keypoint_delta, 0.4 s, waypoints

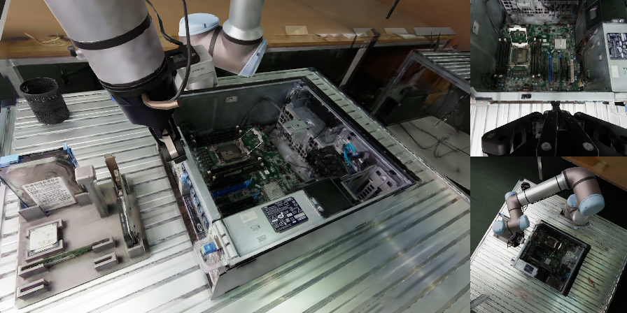R -47 312 272, 26 96 12, 43 0 -90, 0. Camera 515, 12 73 67, 99 -16 0

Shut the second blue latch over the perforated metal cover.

R479549489530489509526489518
